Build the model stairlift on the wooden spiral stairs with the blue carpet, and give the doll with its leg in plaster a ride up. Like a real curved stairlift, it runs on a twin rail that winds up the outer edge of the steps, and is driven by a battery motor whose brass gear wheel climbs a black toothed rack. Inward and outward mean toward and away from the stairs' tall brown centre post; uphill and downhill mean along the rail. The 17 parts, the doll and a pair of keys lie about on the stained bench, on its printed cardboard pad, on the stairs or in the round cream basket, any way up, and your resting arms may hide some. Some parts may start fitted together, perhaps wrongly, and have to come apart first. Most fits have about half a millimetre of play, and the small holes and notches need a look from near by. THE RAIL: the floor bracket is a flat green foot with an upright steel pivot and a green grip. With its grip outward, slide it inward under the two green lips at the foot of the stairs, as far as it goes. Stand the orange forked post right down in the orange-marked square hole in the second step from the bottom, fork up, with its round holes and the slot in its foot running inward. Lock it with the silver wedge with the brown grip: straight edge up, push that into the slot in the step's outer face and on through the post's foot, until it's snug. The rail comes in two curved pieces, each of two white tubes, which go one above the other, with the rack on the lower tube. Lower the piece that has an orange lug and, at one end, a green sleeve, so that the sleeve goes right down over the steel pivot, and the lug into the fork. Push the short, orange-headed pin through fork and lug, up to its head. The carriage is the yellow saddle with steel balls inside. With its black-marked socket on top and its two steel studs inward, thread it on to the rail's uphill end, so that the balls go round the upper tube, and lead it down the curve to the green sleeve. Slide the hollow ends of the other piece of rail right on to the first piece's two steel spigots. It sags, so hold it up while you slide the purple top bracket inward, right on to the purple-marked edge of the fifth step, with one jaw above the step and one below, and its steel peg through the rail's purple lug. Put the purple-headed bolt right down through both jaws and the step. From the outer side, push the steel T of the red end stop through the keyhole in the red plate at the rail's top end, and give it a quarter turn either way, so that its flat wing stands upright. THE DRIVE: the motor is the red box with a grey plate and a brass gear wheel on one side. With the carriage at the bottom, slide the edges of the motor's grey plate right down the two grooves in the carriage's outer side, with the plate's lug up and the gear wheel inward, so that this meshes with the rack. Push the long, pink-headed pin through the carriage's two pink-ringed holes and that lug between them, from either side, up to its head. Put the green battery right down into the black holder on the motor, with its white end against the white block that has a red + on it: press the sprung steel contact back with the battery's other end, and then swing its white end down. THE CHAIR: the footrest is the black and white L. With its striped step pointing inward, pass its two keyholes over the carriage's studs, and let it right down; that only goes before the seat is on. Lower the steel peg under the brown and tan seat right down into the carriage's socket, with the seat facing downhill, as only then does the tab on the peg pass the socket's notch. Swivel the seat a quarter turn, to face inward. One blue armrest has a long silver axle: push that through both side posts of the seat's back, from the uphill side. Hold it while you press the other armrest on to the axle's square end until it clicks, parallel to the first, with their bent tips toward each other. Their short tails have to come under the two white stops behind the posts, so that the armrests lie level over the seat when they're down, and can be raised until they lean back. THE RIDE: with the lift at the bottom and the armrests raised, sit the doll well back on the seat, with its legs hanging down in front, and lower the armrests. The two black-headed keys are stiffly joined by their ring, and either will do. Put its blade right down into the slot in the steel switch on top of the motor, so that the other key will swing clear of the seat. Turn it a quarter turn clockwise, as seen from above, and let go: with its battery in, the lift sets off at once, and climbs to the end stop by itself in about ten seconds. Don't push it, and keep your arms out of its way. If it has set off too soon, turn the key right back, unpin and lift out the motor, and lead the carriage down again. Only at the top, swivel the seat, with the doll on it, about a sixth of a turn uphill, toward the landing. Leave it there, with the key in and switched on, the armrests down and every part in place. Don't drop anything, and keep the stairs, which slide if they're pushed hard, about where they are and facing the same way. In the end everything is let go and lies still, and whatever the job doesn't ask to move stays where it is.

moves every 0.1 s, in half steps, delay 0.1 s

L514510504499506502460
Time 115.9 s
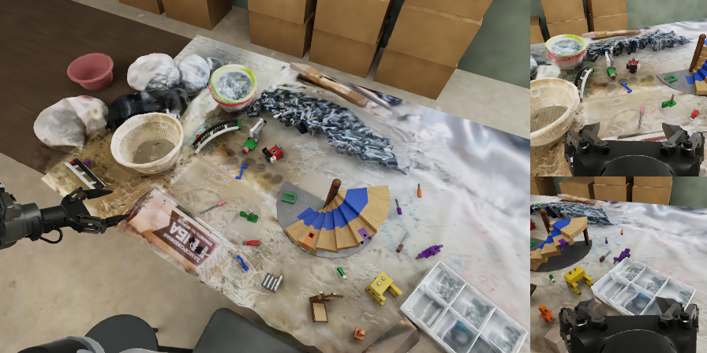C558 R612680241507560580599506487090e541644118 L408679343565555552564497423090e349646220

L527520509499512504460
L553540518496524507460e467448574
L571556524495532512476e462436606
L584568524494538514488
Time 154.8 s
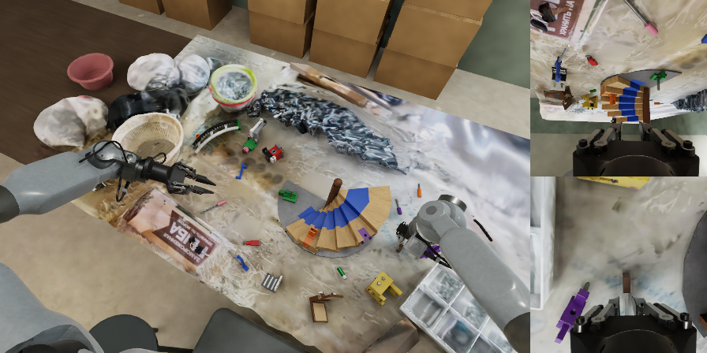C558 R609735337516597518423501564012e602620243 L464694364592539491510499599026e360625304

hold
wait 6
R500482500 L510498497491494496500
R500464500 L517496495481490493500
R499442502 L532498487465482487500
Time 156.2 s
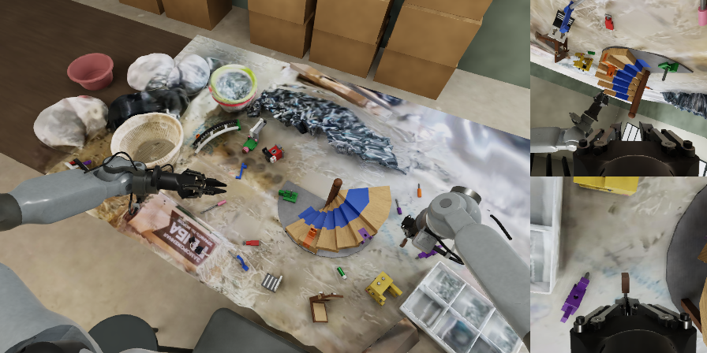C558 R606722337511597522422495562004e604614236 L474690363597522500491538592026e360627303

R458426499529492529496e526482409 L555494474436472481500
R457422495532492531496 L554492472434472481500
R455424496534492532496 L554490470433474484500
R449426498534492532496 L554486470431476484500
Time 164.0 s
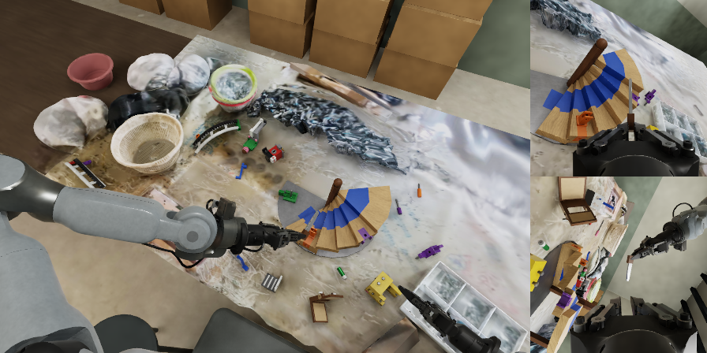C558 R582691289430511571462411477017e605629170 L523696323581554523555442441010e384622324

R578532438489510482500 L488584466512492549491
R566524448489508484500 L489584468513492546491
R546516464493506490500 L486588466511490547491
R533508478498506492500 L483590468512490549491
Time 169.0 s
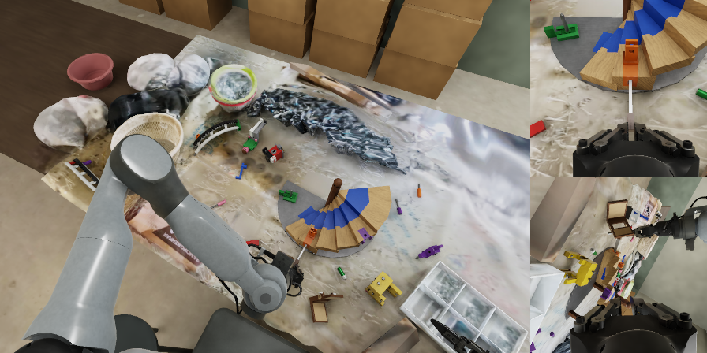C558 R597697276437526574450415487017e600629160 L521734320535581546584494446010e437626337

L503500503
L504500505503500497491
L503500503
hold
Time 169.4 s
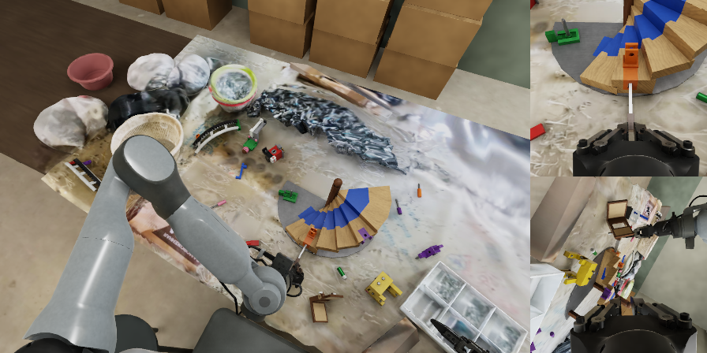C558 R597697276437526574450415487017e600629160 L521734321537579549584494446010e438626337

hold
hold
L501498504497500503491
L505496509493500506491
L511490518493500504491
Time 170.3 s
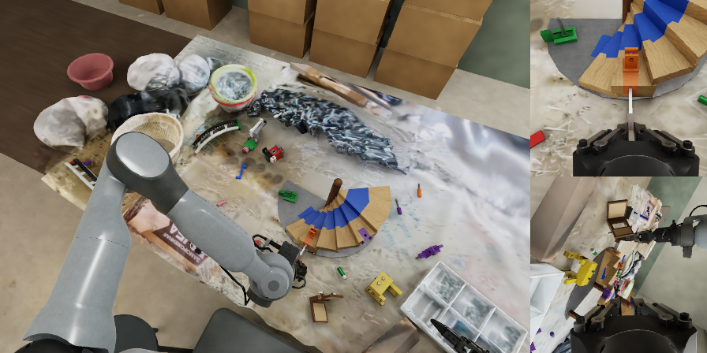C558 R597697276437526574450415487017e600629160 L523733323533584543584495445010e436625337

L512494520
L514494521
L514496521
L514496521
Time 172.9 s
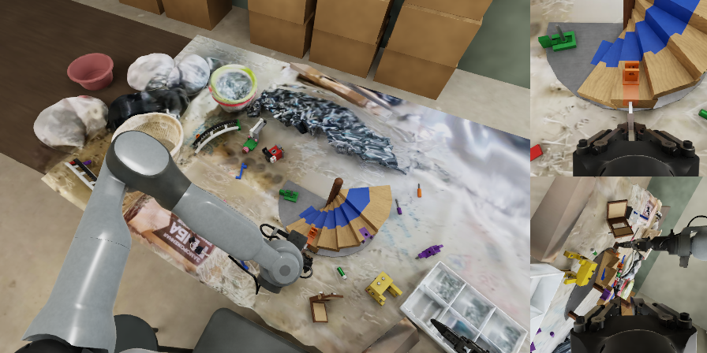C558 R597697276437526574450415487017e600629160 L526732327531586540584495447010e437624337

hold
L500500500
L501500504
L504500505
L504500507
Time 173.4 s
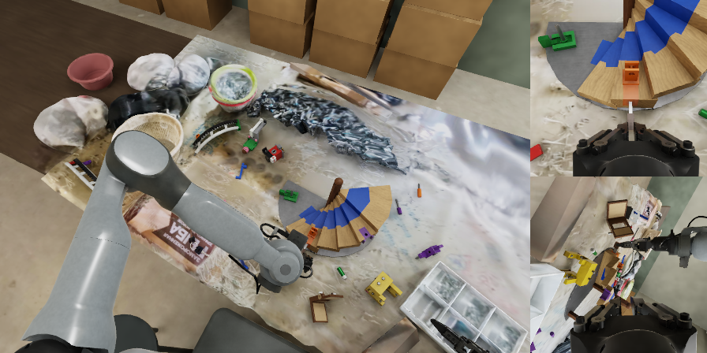C558 R597697276437526574450415487017e600629160 L526732327530587540584495447010e437624337

L505500509
L507500510
L507500510
L507500510
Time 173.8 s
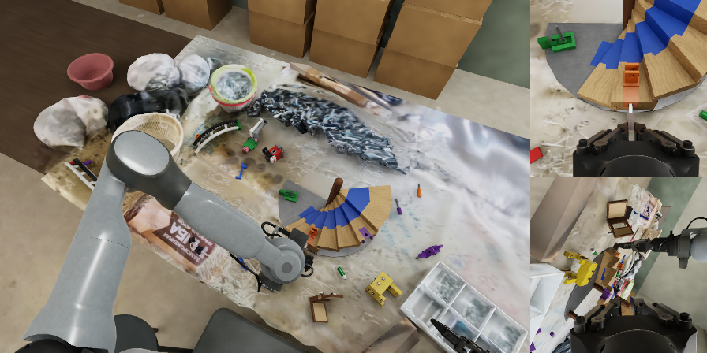C558 R597697276437526574450415487017e600629160 L526732328530587540584495447010e437624337

L504500507
L504500505e498510501
L503500503e498510501
L503500503
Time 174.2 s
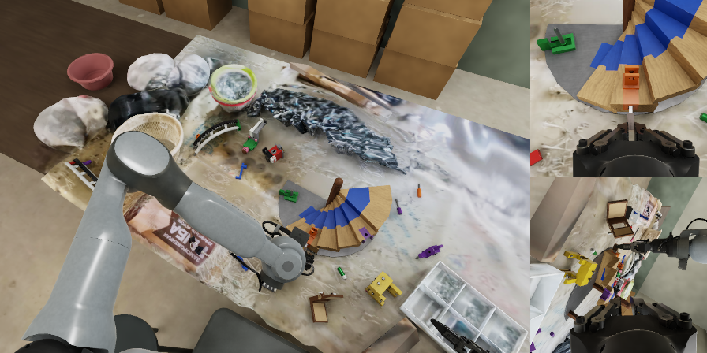C558 R597697276437526574450415487017e600629160 L527732328530587540584495447010e437624337

L503500503
L503500503
L501500504
L501500504
L503500503
L503500503
L501500504
L501500504
L503500503
L501500502502500499529
L501500502500500500529
L500500500500500500524
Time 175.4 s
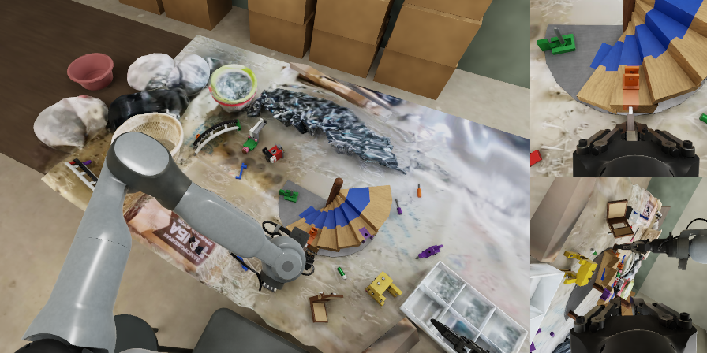C558 R597697276437526574450415487017e600629160 L527732328530587540584495447022e436625337

L500500500500500500507
L496482495
L490464488
L486448487502500499500
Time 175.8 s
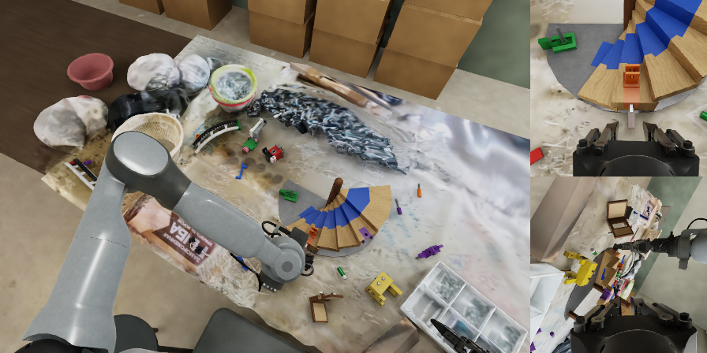C558 R597697276437526574450415487017e600629160 L525730327530587539584495447037e435623337

L482448488504502501500
L476462511507504504500
L472478533510506507500e475484499
L456490571518510514500e470482498
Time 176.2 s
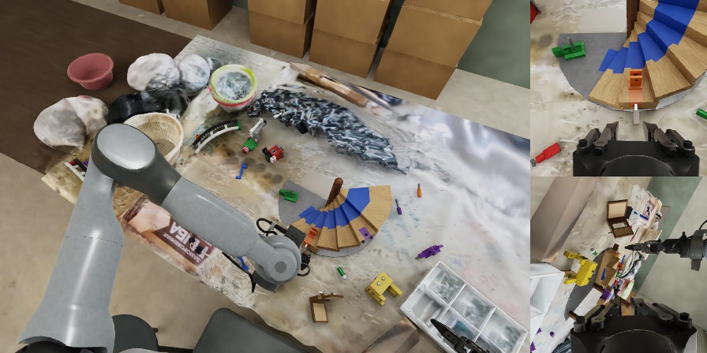C558 R597697276437526574450415487017e600629160 L522723328529586542583499445037e432618336

L444496589523512516500
L438498603526512518500
L436500605526512520500
L435500608527512521500
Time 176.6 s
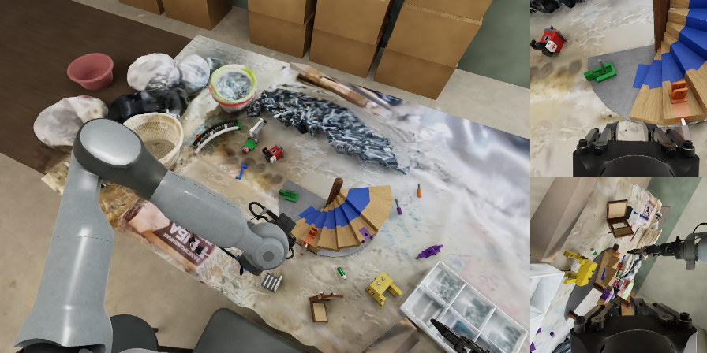C558 R597697276437526574450415487017e600629160 L509722348523581554576521438037e426614336

L435500608527512521500
L435500608527512521500
L435502608525512522500
L434502606525512524500
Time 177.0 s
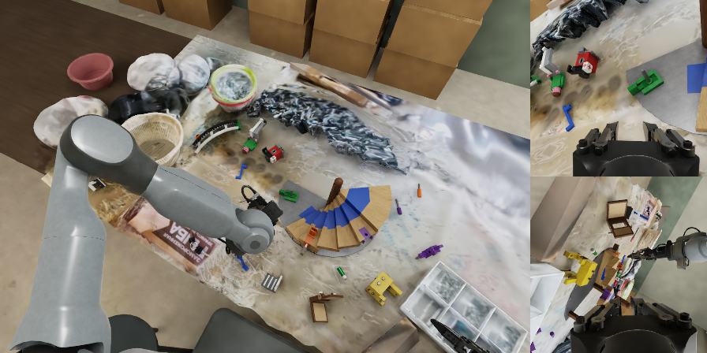C558 R597697276437526574450415487017e600629160 L498723367518574565565541436037e423611335

L433500608525510524500
L432500606525510524500e485504500
L433498608525510524500e485508500
L430504605524510525500
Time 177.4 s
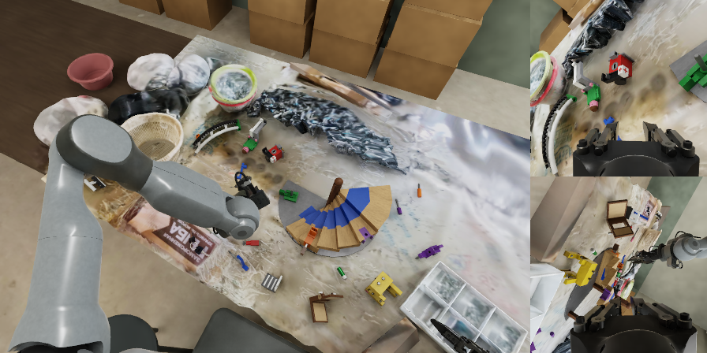C558 R597697276437526574450415487017e600629160 L484723390512562578549564441037e421611335

L432502604524512526500
L430500605524510526500
L432500604524510526500
L432498604522510527500
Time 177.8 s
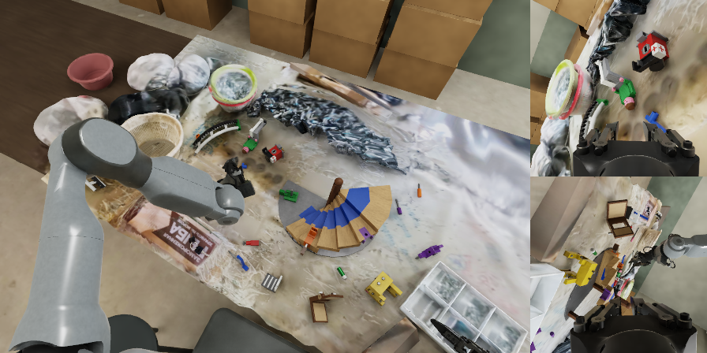C558 R597697276437526574450415487017e600629160 L471723411509550586531581450037e422613335

L432498604523510529500
L441494592522510525500
L447496577518508520500e503528503
L463496554512506513500
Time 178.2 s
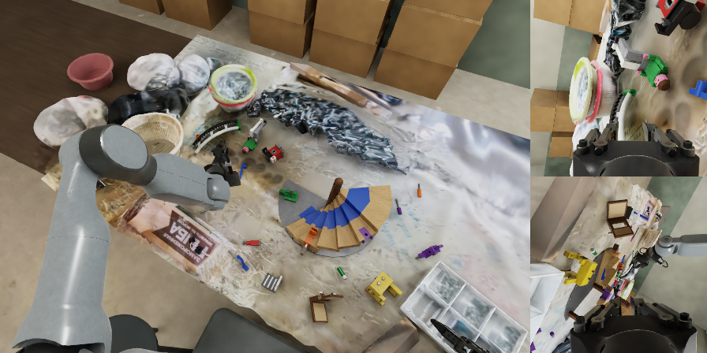C558 R597697276437526574450415487017e600629160 L460722429508539592512591460037e424616336

L473498537507502510500
L488498518504502505500
L498498507
hold
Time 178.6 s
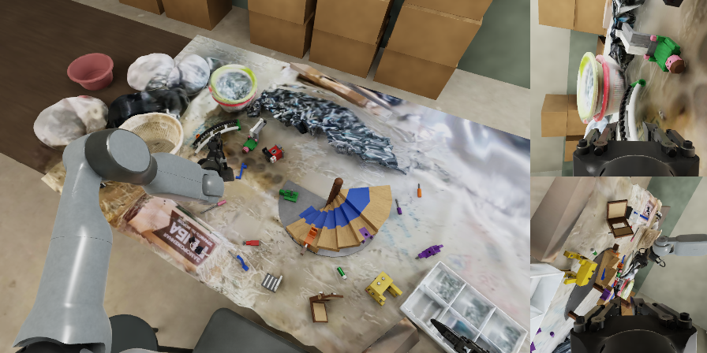C558 R597697276437526574450415487017e600629160 L457722434508537593508592463037e424619336

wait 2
L501506516
L500512529
L501514541
L502514545
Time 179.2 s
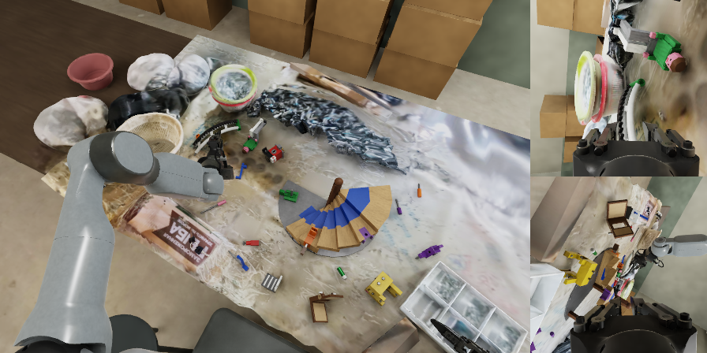C558 R597697276437526574450415487017e600629160 L456724437508537593508592462037e425621337

L505508538
L504504530
L505502517
L504500507
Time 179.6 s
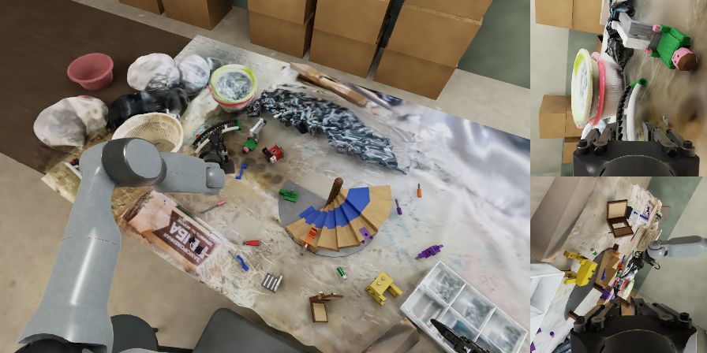C558 R597697276437526574450415487017e600629160 L456726444508537593507592463037e428625337

L504498501
L504498501
L504498499
L504498499
L504498501
L504498501
L504498501
L504498499
L504498499
L504498499
hold
L504498499500500500463
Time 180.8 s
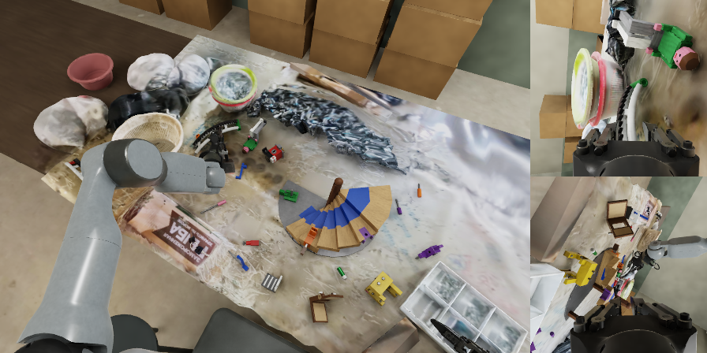C558 R597697276437526574450415487017e600629160 L456726444508537593508593463037e428625337

L502498501500500500463
L502498501500500500474
L501498502500500500489
L501498502500500500489
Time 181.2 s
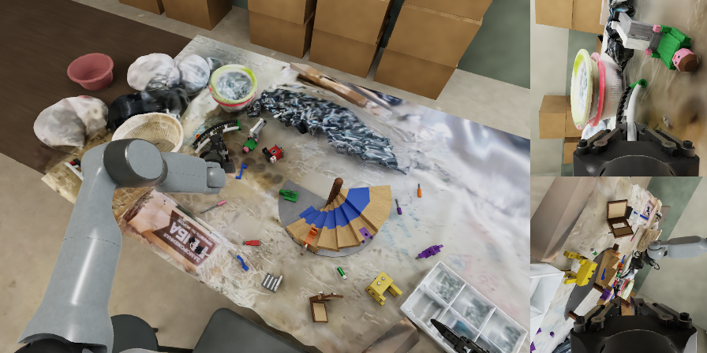C558 R597697276437526574450415487017e600629160 L457726444508537593507592462012e428624337

L501498502500500500489
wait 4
L498480494
L499462490
L496436485
L495426476
L496410472
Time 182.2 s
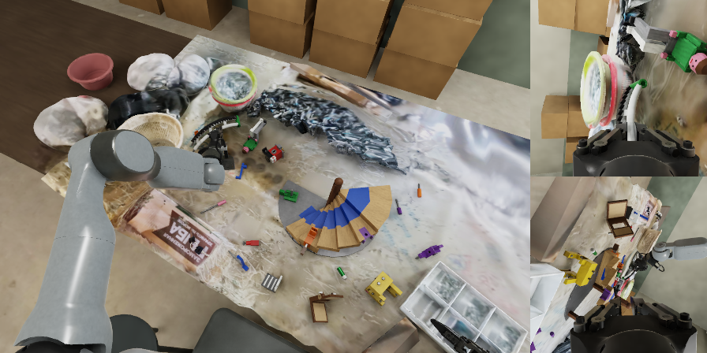C558 R597697276437526574450415487017e600629160 L457715442507537593508593463012e425615336

L499406467
L504424470503506503490
L509448473504510505490
L513480473506520513490
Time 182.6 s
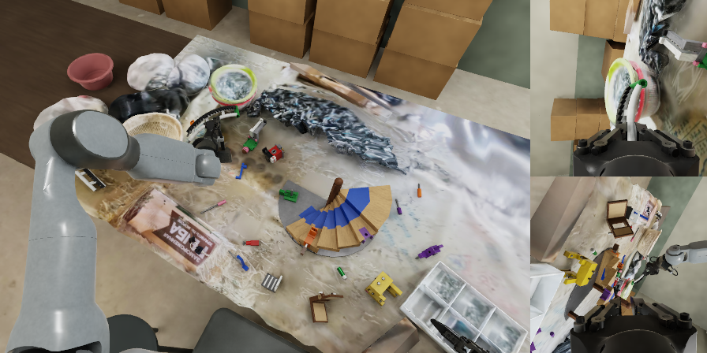C558 R597697276437526574450415487017e600629160 L458700437510535593505593464012e420603333

L521490478509530518490
L529504469513542523490
L538502466516550529490
L537506462517552531490
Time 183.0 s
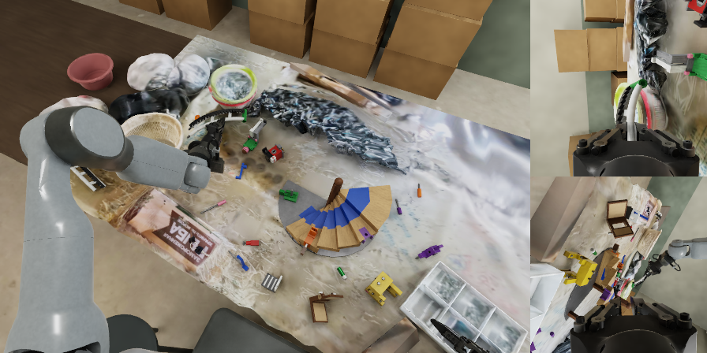C558 R597697276437526574450415487017e600629160 L464697433529530591484595474012e420599332

L539500462517554531490
L535500461517552532490e514490498
L535498463519552532490e514492498
L536496465519552532490
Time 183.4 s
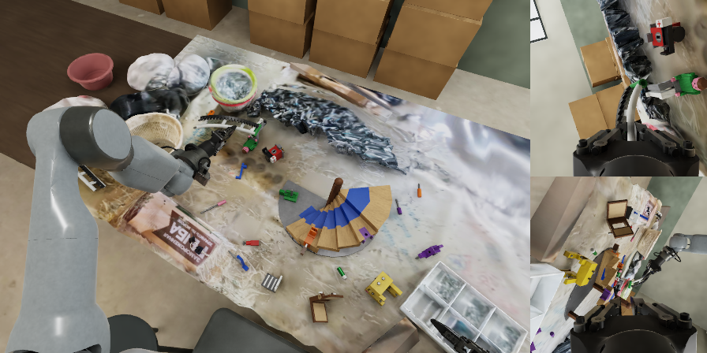C558 R597697276437526574450415487017e600629160 L476697424560529575454589502012e426597331

L536494465520552534490
L536492465520552534490
L534492465520550534490
L534492465522550535490e533486493
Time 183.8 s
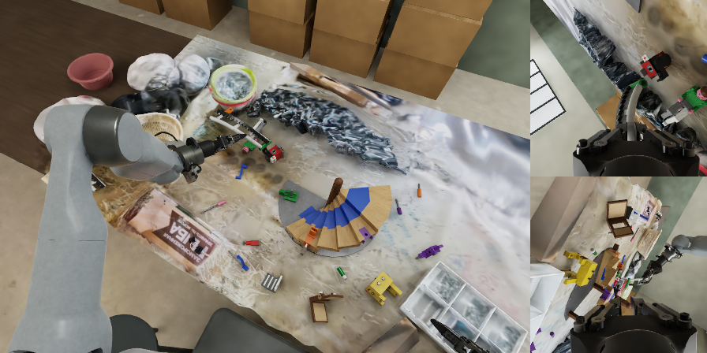C558 R597697276437526574450415487017e600629160 L485696415576537552441573534012e434594330

L537492462522550535490e531484491
L536490465524548535490
L537490462525550537490
L535492461525550537490
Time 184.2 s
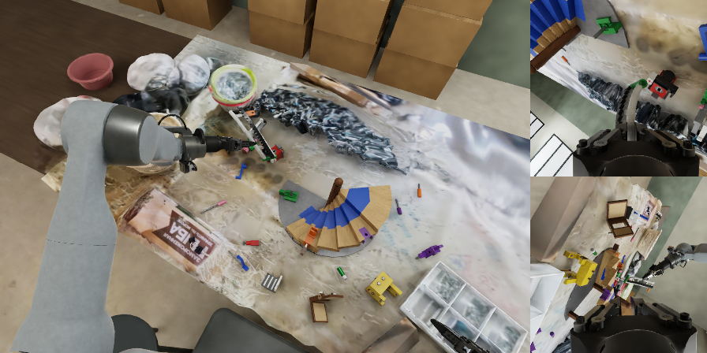C558 R597697276437526574450415487017e600629160 L495695406580552530443549566012e442591328

L533492462527550538490e535470478
L534494459529548537490e528464475
L539488460529546536490
L539492456529548536490
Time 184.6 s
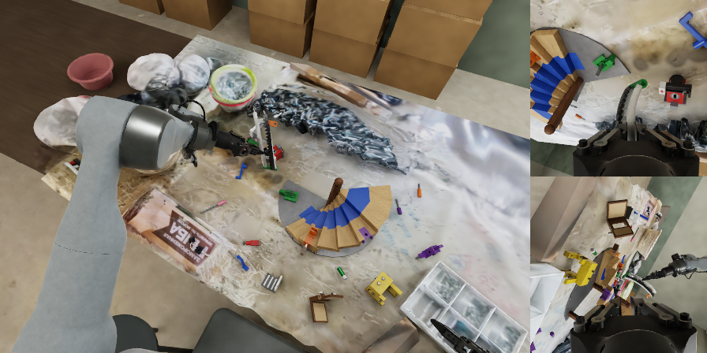C558 R597697276437526574450415487017e600629160 L501695397573567516459523588012e451586323

L531496456531548537490e551466459
L527500457532546539490e522456460
L537492454533546534490
L542492449532548533490
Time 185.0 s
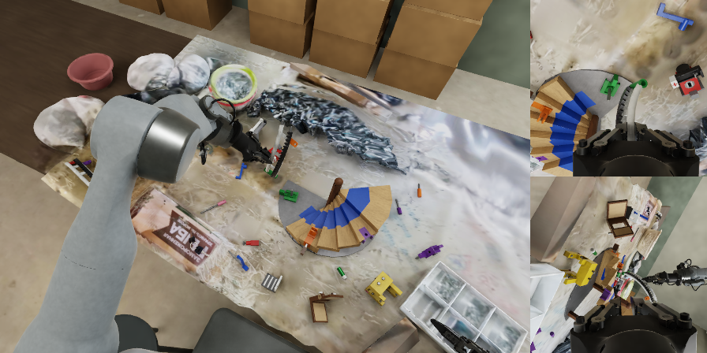C558 R597697276437526574450415487017e600629160 L508696387555583511490494599012e460578315

L539496447532548533490e475452472
L539496447533548530490e472456475
L541494445535548528490
L538498442535548529490
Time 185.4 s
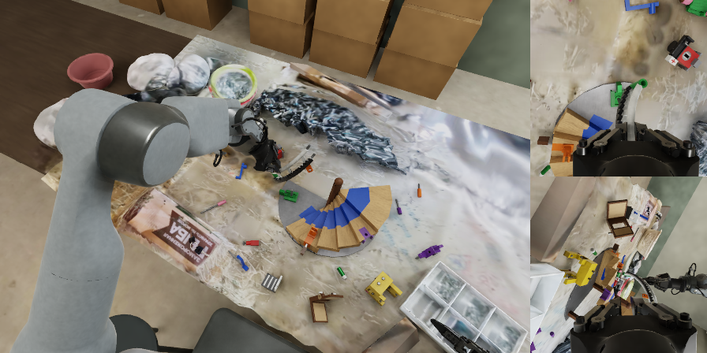C558 R597697276437526574450415487017e600629160 L514696377537591517530471591012e457569309

L537502440534550532490e481476483
L537506440533550530490e479484491
L537506440534548526490
L529510442529542523490
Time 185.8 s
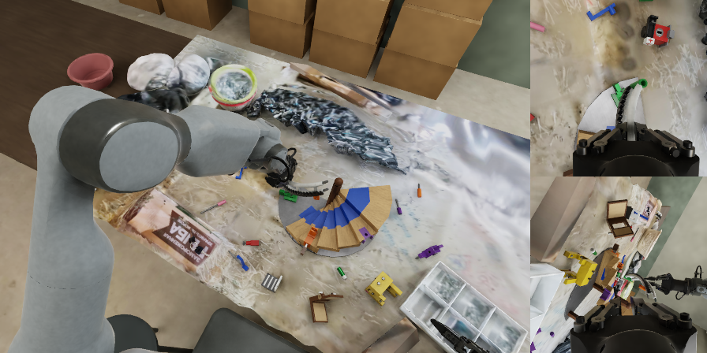C558 R597697276437526574450415487017e600629160 L520697366523591534570460559012e455565305

L523514448524536520490e494504508
L515524467516524514490e491516521
L511536472507514509490
L502542485501506504490
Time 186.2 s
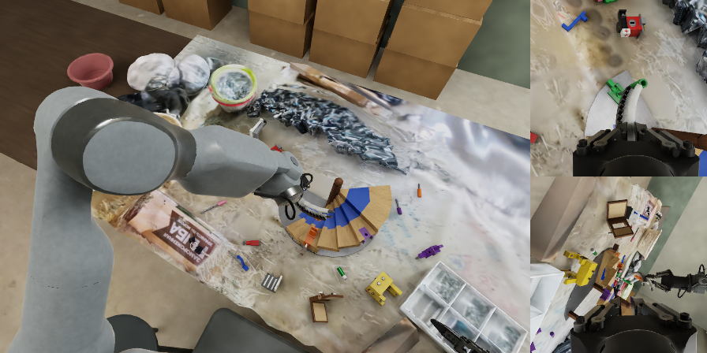C558 R597697276437526574450415487017e600629160 L523702359520588542584462539012e455566307

L500538492e484532540
L497526497e477526536
L500512494
hold
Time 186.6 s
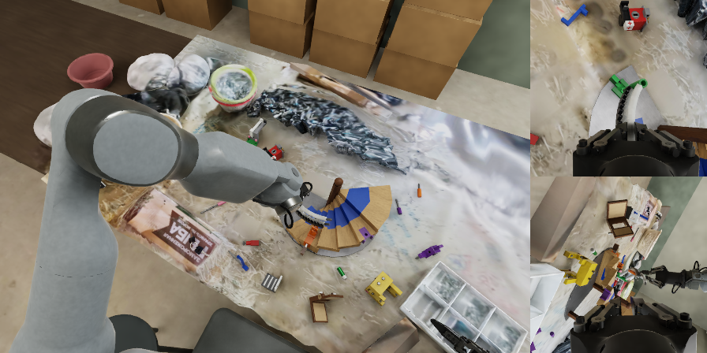C558 R597697276437526574450415487017e600629160 L523706358520588542584462539012e454570311

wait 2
L497502503
L495504505
L495504505e469520530
L497504503e468520528
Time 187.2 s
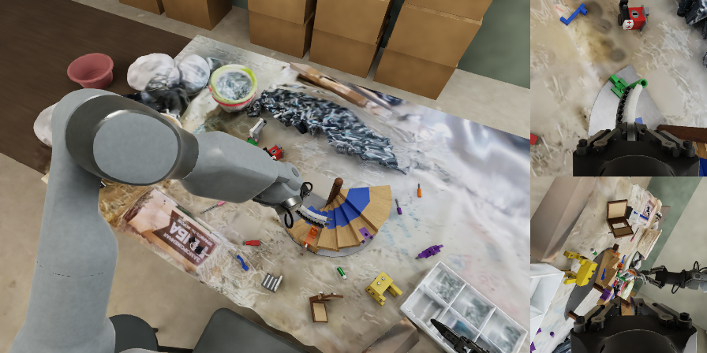C558 R597697276437526574450415487017e600629160 L523707359520588542585463538012e453571312

L501504498
L503502497
hold
hold
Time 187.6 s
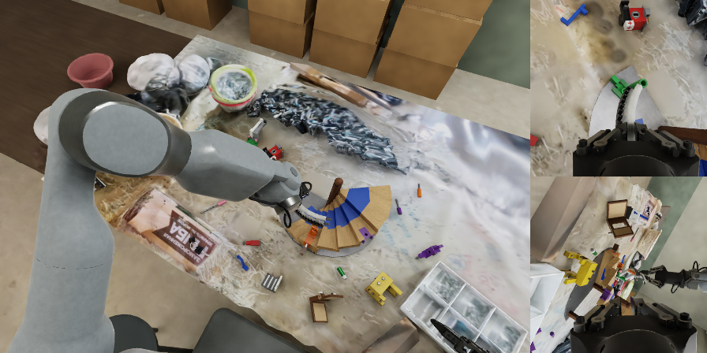C558 R597697276437526574450415487017e600629160 L523707359520588542584462539012e450573315

L500504500
L500508500
L500508500500498500490e474524526
L500508500e464532533
L503510495
L502510493
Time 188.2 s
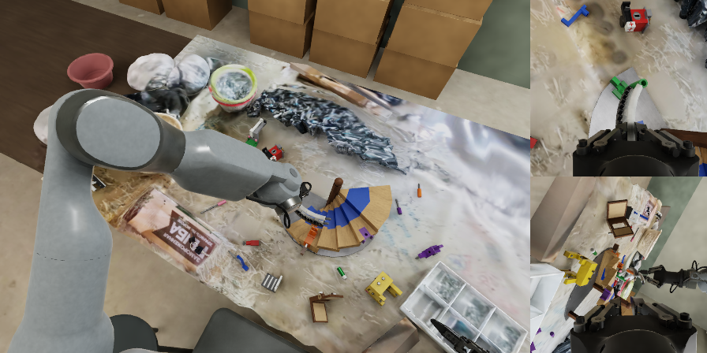C558 R597697276437526574450415487017e600629160 L523708359520588543584462539012e446577319

L498510494e485516515
L496508495e485516515
L496508495
L496508493
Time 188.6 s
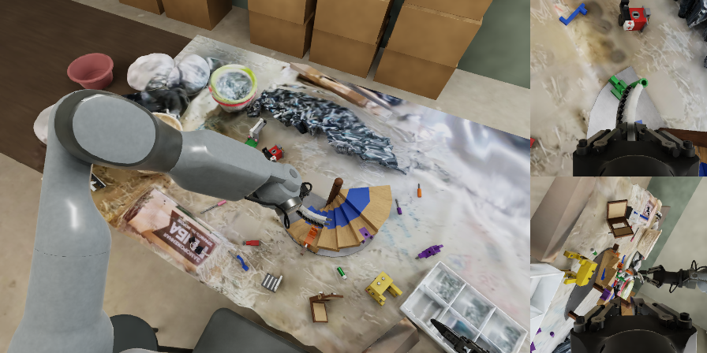C558 R597697276437526574450415487017e600629160 L523709359521588543584461539012e444579321

L496508493
L496508495
L496508495
L496506495
L496506493
L496506493
L496506495
L496506495
L496506493
L496502493496500501490
L496496493494500502490
L496492493494500500490e474508511
L497488497494500500490e468512513
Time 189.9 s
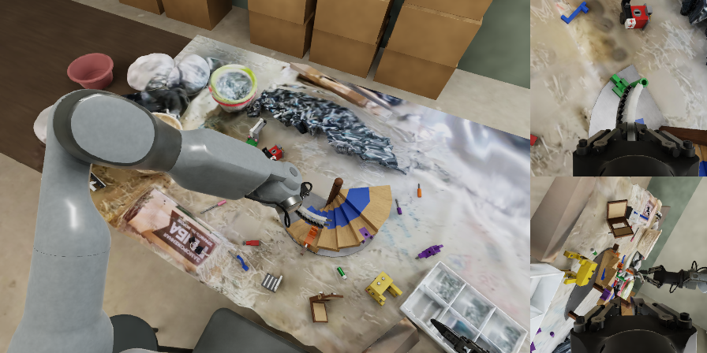C558 R597697276437526574450415487017e600629160 L523708359520589541584463540012e443579321

L499494498
L504498499
hold
hold
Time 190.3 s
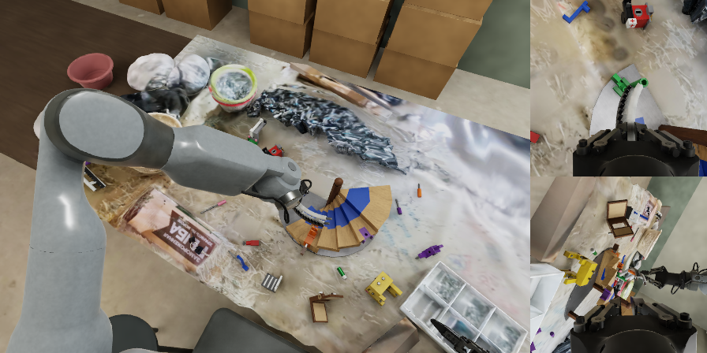C558 R597697276437526574450415487017e600629160 L523707358520590539584464541012e440580323

L499504498
L500506500
L500506500
L500506500e487518512
L500508500e483522515
L499508498
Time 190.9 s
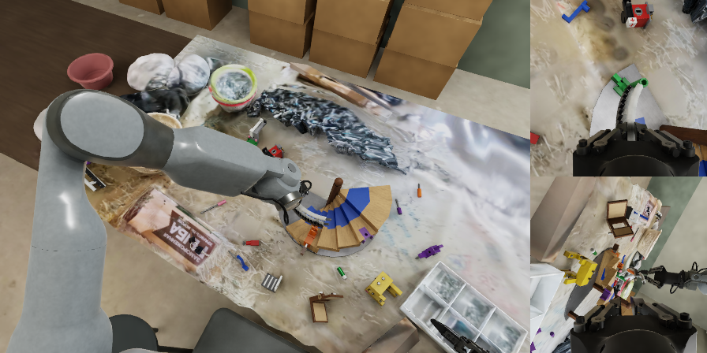C558 R597697276437526574450415487017e600629160 L523708359520590539584464541012e439582324

L502506499
L501506502
L500504500
Le493508504
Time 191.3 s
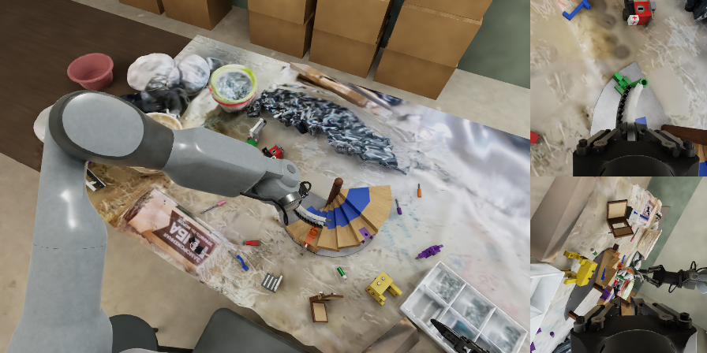C558 R597697276437526574450415487017e600629160 L523709358520590539584464541012e438584325

Le493506504
hold
hold
hold
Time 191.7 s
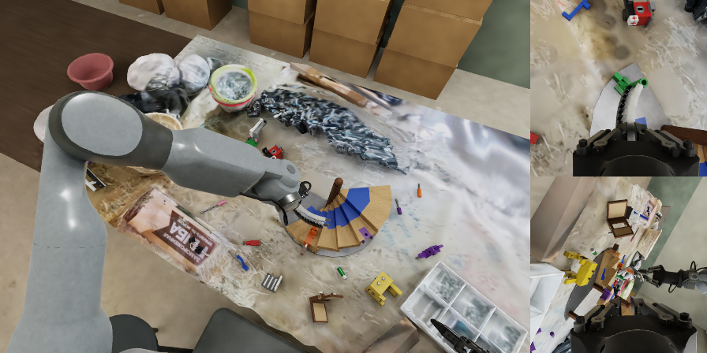C558 R597697276437526574450415487017e600629160 L523709359520590539584463541012e437585326

L499508498
L499516498
L500520500
L501518502
L501514502
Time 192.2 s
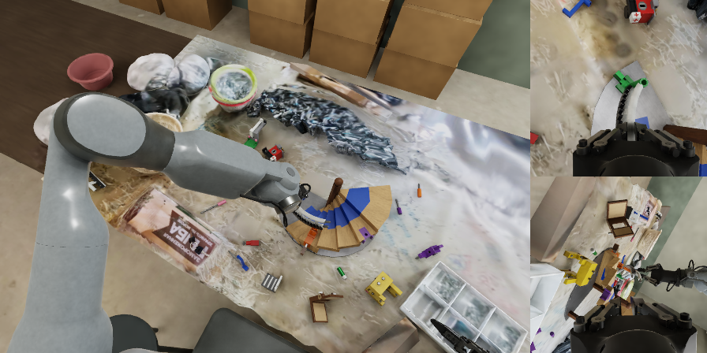C558 R597697276437526574450415487017e600629160 L523712358520590539584464541012e438586326

L501512502
L501510502
L501508502
L501504502
